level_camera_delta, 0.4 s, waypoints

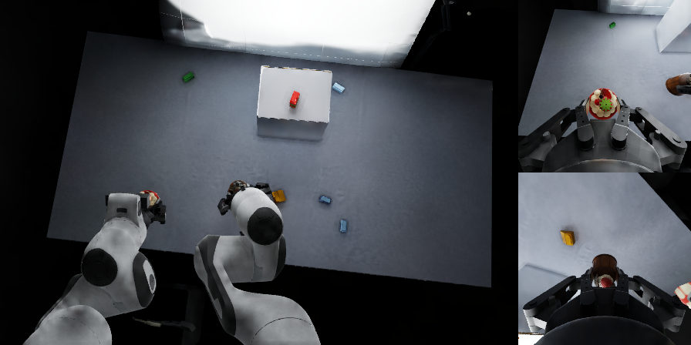R -50 1205 211, -19 91 36, -91 -2 -42, 42. L -285 1175 178, 3 87 50, 100 0 -7, 53. Camera 1308, 0 98 21, 100 0 0

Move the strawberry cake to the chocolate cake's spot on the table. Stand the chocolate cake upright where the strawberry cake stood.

R471527492502501499460 L500500502500500500460
